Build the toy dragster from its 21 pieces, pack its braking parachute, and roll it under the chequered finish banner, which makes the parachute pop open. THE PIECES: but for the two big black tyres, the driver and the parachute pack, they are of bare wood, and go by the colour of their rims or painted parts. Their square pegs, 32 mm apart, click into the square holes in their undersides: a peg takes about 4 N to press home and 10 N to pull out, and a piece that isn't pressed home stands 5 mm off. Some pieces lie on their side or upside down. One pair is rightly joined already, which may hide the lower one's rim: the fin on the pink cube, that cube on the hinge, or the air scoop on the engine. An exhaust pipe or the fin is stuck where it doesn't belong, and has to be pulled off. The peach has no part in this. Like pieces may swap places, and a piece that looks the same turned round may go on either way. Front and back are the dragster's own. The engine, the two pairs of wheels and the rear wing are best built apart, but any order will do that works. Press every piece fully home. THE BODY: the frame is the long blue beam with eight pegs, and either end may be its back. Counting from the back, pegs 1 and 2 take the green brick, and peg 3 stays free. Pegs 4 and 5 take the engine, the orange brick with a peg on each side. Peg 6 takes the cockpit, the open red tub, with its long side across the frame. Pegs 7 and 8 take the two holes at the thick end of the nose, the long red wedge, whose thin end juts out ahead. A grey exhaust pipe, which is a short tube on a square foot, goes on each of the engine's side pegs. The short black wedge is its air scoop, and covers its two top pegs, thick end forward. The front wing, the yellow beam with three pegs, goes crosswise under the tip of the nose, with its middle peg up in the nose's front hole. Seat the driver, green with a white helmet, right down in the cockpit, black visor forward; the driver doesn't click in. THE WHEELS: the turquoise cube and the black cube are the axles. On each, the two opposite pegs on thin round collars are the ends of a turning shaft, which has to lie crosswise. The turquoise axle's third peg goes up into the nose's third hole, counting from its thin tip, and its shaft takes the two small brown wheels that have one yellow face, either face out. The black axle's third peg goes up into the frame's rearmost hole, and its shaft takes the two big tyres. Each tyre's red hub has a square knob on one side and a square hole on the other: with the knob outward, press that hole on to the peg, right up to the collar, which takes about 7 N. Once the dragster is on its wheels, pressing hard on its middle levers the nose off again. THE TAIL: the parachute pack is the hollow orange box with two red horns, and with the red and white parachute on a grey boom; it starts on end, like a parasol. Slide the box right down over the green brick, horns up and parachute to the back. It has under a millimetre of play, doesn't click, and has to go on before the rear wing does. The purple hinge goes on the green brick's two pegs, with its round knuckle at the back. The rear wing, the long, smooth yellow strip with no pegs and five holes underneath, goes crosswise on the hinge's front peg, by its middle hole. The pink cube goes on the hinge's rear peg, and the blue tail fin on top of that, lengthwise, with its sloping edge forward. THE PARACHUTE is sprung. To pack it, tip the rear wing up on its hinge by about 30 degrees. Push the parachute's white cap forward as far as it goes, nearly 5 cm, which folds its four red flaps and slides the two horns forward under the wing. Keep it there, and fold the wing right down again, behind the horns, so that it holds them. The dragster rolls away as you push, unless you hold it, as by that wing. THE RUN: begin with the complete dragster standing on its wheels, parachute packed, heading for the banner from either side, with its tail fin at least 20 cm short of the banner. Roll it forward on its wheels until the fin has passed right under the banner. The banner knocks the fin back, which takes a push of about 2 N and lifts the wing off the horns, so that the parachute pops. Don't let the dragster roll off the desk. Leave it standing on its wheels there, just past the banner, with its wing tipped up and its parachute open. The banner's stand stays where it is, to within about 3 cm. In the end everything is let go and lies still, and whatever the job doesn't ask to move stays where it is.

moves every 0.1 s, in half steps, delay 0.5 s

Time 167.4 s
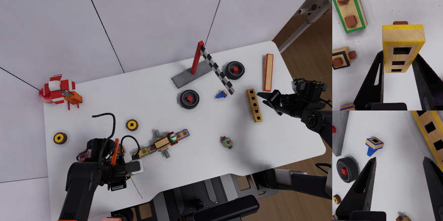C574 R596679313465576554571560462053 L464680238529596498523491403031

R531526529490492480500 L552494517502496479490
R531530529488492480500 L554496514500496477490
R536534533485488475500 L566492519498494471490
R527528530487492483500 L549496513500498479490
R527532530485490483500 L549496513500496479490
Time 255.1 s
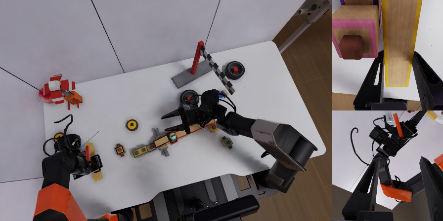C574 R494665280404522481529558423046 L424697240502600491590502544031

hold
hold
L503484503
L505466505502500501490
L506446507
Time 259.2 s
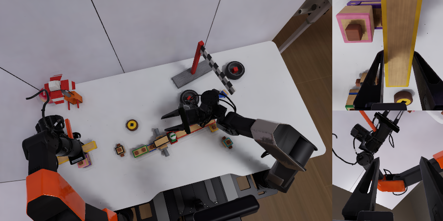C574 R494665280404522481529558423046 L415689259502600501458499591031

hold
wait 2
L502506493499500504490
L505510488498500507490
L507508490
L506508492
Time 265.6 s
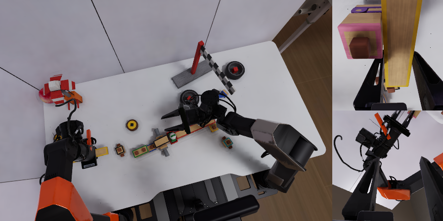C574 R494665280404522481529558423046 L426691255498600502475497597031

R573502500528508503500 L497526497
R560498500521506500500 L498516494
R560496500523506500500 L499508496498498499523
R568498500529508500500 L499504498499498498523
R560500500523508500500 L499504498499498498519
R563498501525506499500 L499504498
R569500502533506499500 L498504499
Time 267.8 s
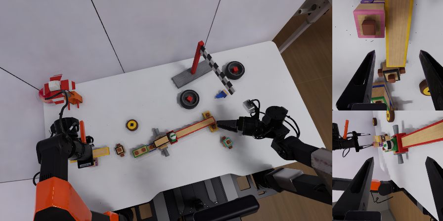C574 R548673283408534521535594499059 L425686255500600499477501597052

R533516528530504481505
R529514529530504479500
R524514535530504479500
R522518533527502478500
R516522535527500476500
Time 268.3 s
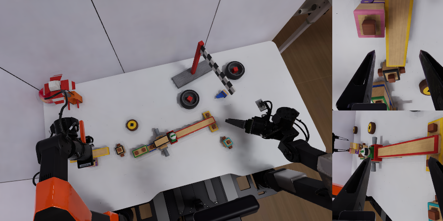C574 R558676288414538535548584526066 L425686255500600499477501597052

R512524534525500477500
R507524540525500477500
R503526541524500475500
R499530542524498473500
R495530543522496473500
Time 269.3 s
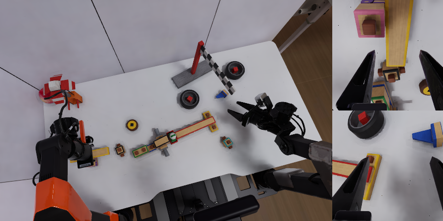C574 R567683305432545558573535558070 L425686255500600499477501597052

R490520524507498488500
R490518517505498488500
R492514515504498491500
R491512513504498493500
R491512513504498493500
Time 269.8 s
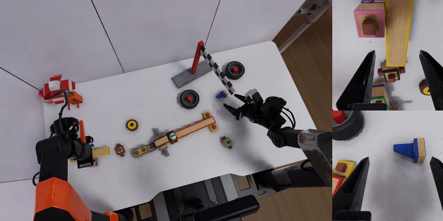C574 R565688314440548564577513563070 L425686255500600499477501597052

R491512513504498493500
R491510513502498493500
R494508508
R495506504
R498506499
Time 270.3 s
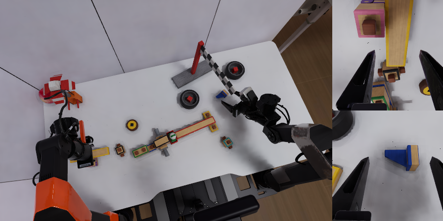C574 R564690318443549566577503564070 L425686255500600499477501597052

R498506499
R498506499
R498504499
R498504499
hold
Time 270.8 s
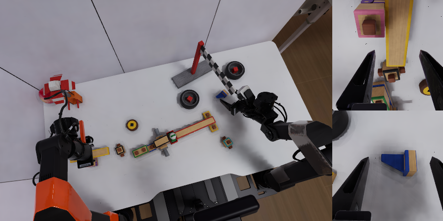C574 R563691320444549567577500564070 L425686255500600499477501597052

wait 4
R494512508498500501500
R489524513495500504500
R486542518494502502500
R484554519
R485548514 L507494502504506505500
R488542510 L511488503507512509500
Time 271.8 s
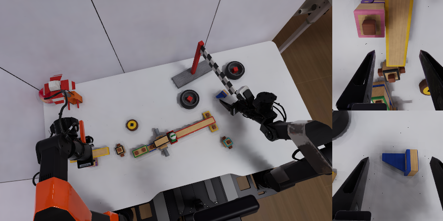C574 R563692320444550566576500564070 L425686255500600499477501597052

R493522506498500501463 L520476505513520511500
R497508503498500501463 L526472505516524514500
R501500502499500502476 L532470503519528517500
R501498502501500502483 L538472504521530517500
R501498502501500502484 L540476501521530517500
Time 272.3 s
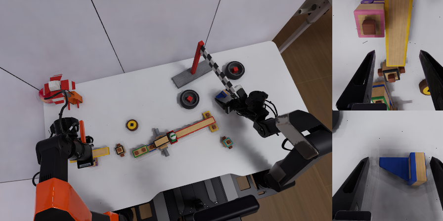C574 R560700324445551566577501564070 L425685255499600500478499598052

R500498500500500500484 L540480501519530517500
R502480501 L540482501519530516500
R504460501 L542484503519530516500
R517446481496498509490 L540486501519528516500
R529438463497496518490 L540488501519530516500
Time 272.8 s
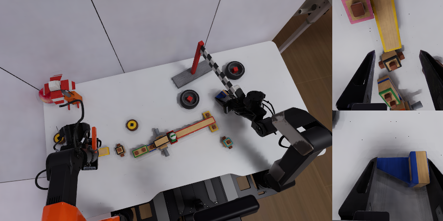C574 R559702324444551566577501564050 L431679256487598517500483599052

R531454469497500513490 L527492501511520511500
R526460460496498514490 L527492501511518509500
R522460444491494519490 L528492503513520511500
R524464445490496517490 L529494500513520511500
R515460444491496519490 L529492500513520511500
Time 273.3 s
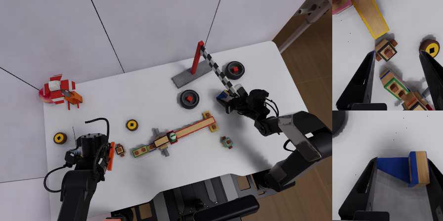C574 R560697322441552562575506566050 L440674257480591536526469592052

R506458438487494520490 L532494502514524513500
R502464448492494515490 L530496502511520511500
R490462451492494515490 L529496500513518509500
R479464441486490518490 L532494502513522511500
R476468444490490515490 L527494501511520511500
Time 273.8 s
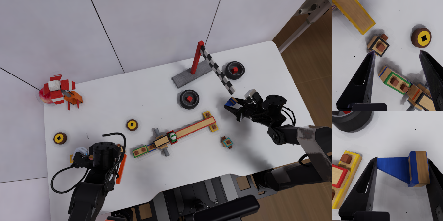C574 R565690310431548554570523568050 L446672258478585549543463582052

R468466447490490515490 L530494502513520511496
R459466443486488516490 L532496503516522512500
R461472449487488514490 L529498500511520509500
R454472453487488512490 L529498500511520509500
R445470453485486513490 L530494502514520513500
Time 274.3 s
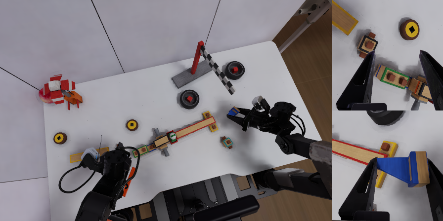C574 R563683297421544544561542567050 L452670259480576561560460570052

R447470459489486513490 L527496501513518511500
R442474462489488511490 L530498502513520509500
R435478462484488511490 L530498502513520511500
R433480461484484511490 L528498503511518511500
R431484467484484509490 L528500503511520511500
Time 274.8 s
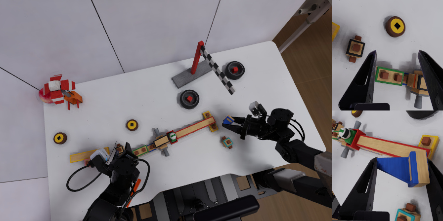C574 R553677285414540531550559563050 L458669260483567572574460554049

R426486473481486507490 L528498505513520511500
R424486473481486507490 L528500503513518509500
R423488478481486507490 L530500502511520509500
R422490480481484507490 L530504504511520511500
R420492483481484505490 L531504506511520511500
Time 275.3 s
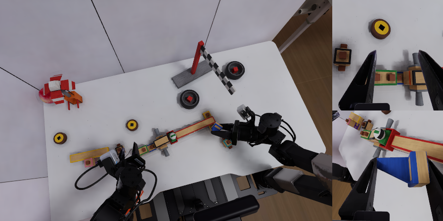C574 R540671277408534518538572558050 L465667262490557581585463537049

R449498489488490503490 L521506502506514507500
R446500494488490501490 L519506503506514507500
R435498497482488501490 L524502506509516510500
R422496497480486503490 L529504506511518509500
R422502503480486502490 L529504508511520511500
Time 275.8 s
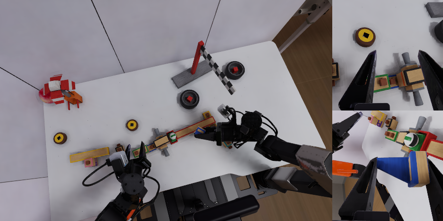C574 R522667272404529503527583548050 L471666264499547588593468518049

R421502507479486500490 L525504509511518511500
R420502512481486499490 L524506510511516511500
R448506506489492499490 L514506506506510507500
R455508510489492499490 L512508507504510505500
R458506512487492499490 L515502510506512507500
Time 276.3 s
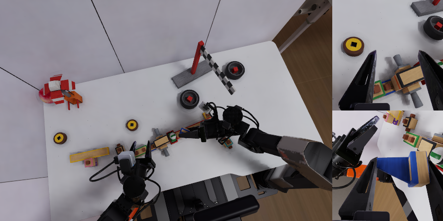C574 R508664271404525491520590538050 L476665265508539592597474503049

R454500515490492501490 L513504511508510508500
R461508511489494499490 L510508507506508507500
R467506509491494498490 L510508506504508505500
R480506503 L505506503
R485504506 L503504503
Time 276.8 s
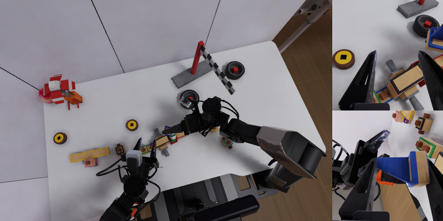C574 R494663274405523480516595528050 L482665268517533593598482489049

R487502506496498499490 L503504503502502501500
R485500506 L505502505503504503500
R486502508496498499490 L504504505501504504500
R488504508 L504504505503504503500
R488504510496498499490 L504502507
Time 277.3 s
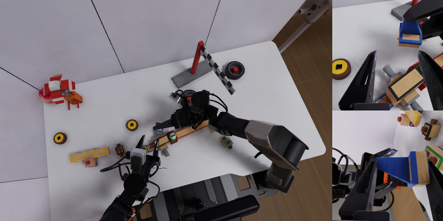C574 R486663276406521475515596523050 L484666270521529593597486482049

R491504507 L503504503
R495502505
R501502502
hold
hold
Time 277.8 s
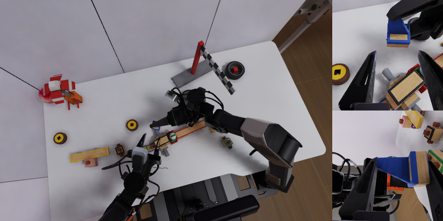C574 R483663278406520473515597521050 L485665271523527593597488479049

L502500514501504502500
L504500530499506504500
L499500525
L501500525
L505504524500502500500
L505502526
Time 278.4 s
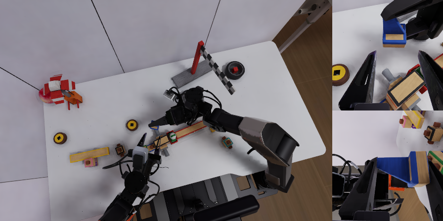C574 R482663278406520472515597520050 L486666271524528593597489478049

L502502520
L500498516
L502500516
L502500516
L504502515
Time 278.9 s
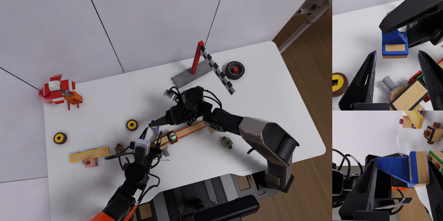C574 R483663278406520472515597520050 L487667277526529592596491475049

L501502512
L500498506502500499460
L499496502502500499460
L501496502502500499464
L501498502502500499469
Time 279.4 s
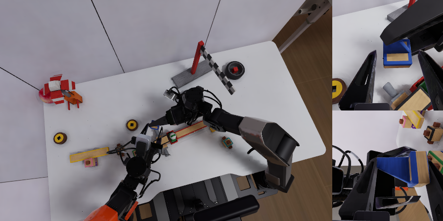C574 R483663278406520472515597519050 L487667281526529592597491476049

L501498502500500500469
L500496500500500500469
hold
R498502499500498500516
R498502499500498500516 L500500500
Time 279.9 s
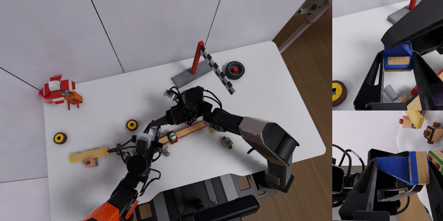C574 R483663278406520472515597519050 L487667282526528592597491476031

R499502498500500500512
R500504500
R513498503
R525490508502500501500
R543486513
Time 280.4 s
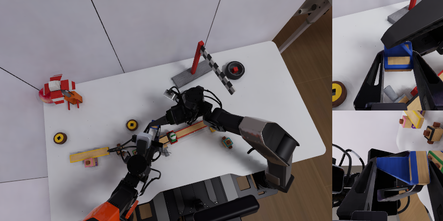C574 R483663278406520472515597519058 L488667282526528592597491476031

R555476520
R553478518
R544480517
R525486509 L495502495499494498490
R512490507 L489502491498488499490
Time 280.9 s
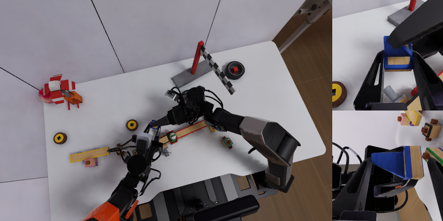C574 R485664278407521471516597519064 L488667282526528592597491476031

R505494503 L479502483495478497490
R504496501 L469502479495472497490
R504496501 L464500477495468497490
R504496501 L463500477495466497490
R502496501 L463498477495466497490
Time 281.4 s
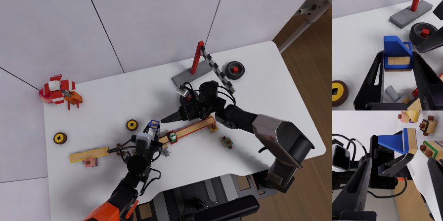C574 R494661282406521471515597519064 L486667282523528593597491479031

L461498478495466497490
L460496476497466497490
L458498476497466497490
L459498478495466497490
L457498479495464497490
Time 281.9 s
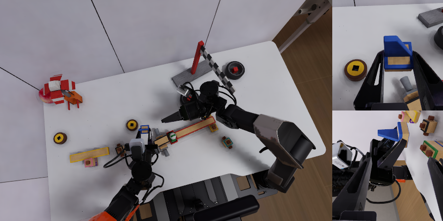C574 R494661282406521472515597520064 L476668277496532595599488508031

L455498479495464497490
L455502479494464500490
L453502480494464500490
L453500480494462500490
L450502479494462500490
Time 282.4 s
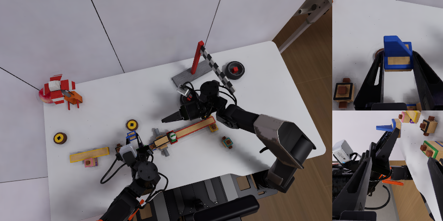C574 R494660282406520472515597520064 L464669271467537587591487540031

L453500480492464500490
L450502479492464500490
L450502479494462500490
L450506479493462498490
L452508478491462498490
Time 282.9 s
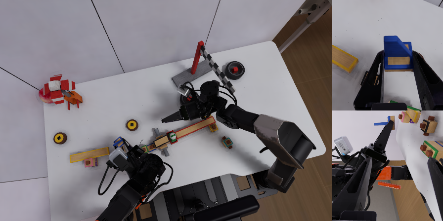C574 R494660282406520472515597520064 L452669265442541570572487568031

L452510478491462498490
L452510478489462499490
L450512479491462498490
L452512478494462500490
L452516478494460500490
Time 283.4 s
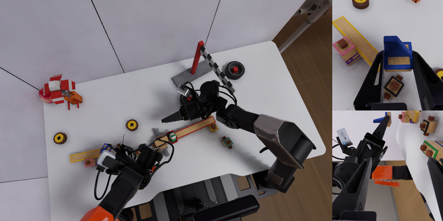C574 R494660282406520472515597520064 L441670258424546546546489588031

L452518478491460498490
L455522479491462498490
L459522480493464498490
L472516487496476499490
L479516491496480499490
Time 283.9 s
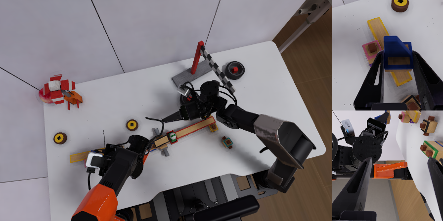C574 R494660282406520472515597520064 L429672252415549517516493599031

L483518490498482499490
L483518492498484499490
L488514495498490499490
L493512498498494501490
L498514501
